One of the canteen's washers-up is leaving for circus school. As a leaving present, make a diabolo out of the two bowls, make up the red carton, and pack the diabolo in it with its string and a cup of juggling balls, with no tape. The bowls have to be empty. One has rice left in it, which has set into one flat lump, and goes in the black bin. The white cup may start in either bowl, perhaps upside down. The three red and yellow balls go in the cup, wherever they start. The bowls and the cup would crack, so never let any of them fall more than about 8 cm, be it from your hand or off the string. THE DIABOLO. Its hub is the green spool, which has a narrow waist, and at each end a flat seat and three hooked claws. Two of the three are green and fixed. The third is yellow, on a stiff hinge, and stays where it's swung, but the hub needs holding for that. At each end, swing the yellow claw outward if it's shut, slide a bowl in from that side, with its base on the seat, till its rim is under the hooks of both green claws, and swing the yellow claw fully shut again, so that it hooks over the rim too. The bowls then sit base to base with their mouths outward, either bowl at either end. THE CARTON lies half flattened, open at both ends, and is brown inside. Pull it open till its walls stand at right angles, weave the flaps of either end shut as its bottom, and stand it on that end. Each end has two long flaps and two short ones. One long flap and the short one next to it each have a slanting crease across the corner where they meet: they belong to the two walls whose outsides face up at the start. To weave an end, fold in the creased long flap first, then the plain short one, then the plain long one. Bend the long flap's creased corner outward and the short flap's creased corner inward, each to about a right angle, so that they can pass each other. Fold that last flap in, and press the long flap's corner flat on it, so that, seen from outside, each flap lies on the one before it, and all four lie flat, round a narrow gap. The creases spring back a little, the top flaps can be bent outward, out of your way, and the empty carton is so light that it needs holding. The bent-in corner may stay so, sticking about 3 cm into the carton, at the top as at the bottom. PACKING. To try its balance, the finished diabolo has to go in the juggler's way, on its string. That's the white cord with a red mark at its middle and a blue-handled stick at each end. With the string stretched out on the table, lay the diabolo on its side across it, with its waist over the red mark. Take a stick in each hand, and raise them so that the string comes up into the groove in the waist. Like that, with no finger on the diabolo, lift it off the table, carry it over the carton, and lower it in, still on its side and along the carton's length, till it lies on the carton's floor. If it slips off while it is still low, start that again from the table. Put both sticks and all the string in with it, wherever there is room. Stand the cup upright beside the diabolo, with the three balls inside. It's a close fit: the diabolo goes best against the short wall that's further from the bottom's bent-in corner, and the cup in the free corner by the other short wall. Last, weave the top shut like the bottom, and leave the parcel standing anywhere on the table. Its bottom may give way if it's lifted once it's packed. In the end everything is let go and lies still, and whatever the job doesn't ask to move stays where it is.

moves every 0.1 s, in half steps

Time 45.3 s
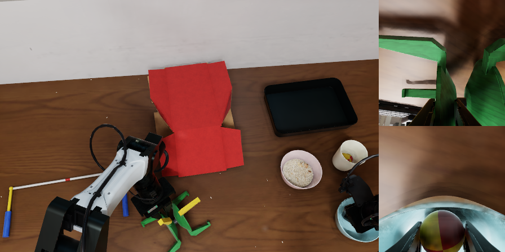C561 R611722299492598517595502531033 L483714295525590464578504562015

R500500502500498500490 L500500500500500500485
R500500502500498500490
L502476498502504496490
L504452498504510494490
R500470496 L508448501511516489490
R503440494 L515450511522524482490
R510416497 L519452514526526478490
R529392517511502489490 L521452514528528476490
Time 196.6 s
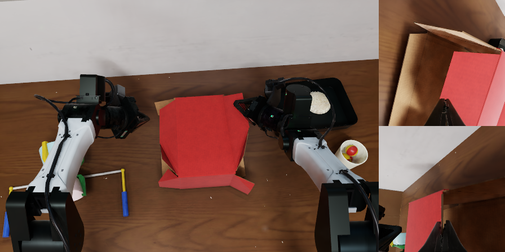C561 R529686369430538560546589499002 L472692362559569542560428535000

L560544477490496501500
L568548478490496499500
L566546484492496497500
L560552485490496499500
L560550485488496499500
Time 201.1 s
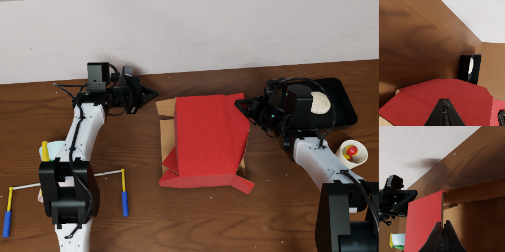C561 R530686370430538561547589498002 L477698388576546545542411520000

L519542494490502497500
L519542494490502497500
L519542494490502497500
L517542493488502497500
L517542493488502497500
L519542494488502497500
L519542494488502497500
L517542493488502497500
L519542494488502497500
L519542494488502497500
L519542494488502497500
L519542494488502497500
L517542493488502497500
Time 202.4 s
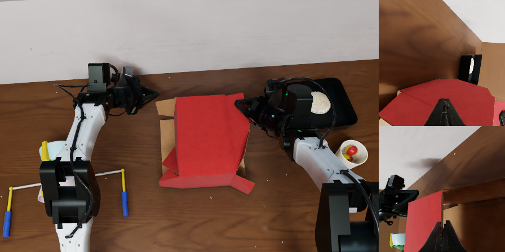C561 R530686370430538561546589498002 L477699388576546545541411521000

L517536493490502499500
L512518495
L506506497
L504502498
L504504498
L504504498
L504504498
L506504474
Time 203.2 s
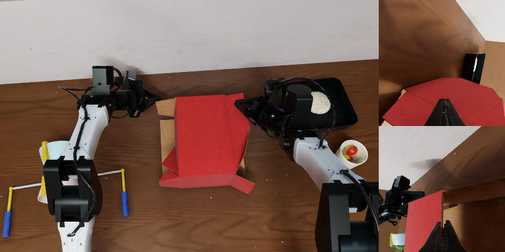C561 R530686370430538561546589498002 L478703387577547543541412523000

L508506453
L512504429
L518474427
L534454435506502499500
L545452440506502499500
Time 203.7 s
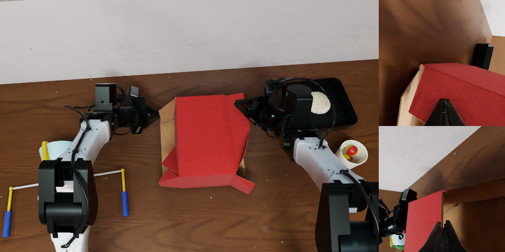C561 R530686370430538561546589498002 L481709375577549542542413525000

L559462449
L566472457
L549472470
L528472478
L534472483
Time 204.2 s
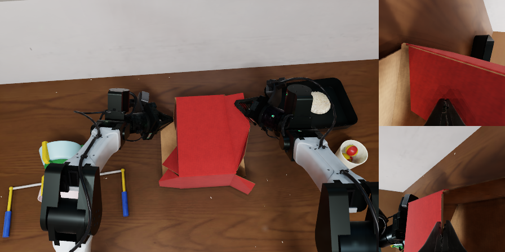C561 R530686370430538561546589498002 L488708371576549542542413526000

L549470486
L547470486
L535470485504502496500
L530468482504506494500
R496500498 L528468480504506494500
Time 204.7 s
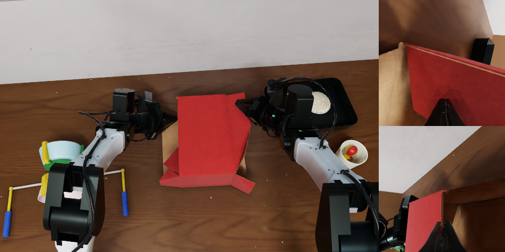C561 R530686370431538561547588498002 L491709372575550544542413527000

R496500498 L503474470502492496500
R494500497 L479480462502476496500
R494500497 L458484456498462498500
R496500498 L439486465496454500500
R496500498 L424492469496448502500
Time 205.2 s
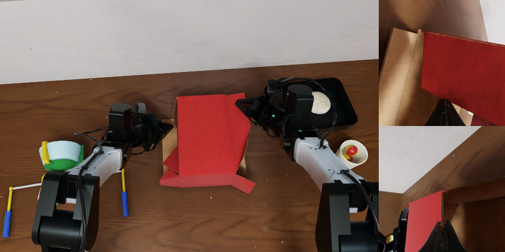C561 R530686370431538561547588498002 L487710365567548556537412531000

R494500497 L418496473496444502500
R496500498 L414512471496450502500
R496500498 L422522471496458502500
R494500497 L434526472498468500500
R494500497 L456510480498478500500
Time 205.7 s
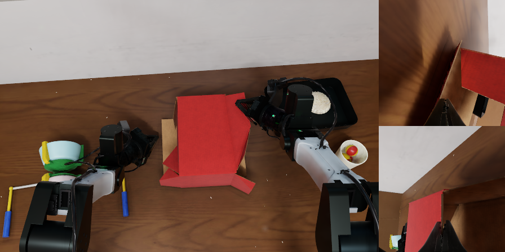C561 R530686370431538561547588498002 L475717360552550569529414541000

R494500497 L473508488500486500500
R496500498 L483508490502492500500
R496500498 L487516489502494500500
R496500498 L489528483498494502500
R496500498 L489536483496494502500
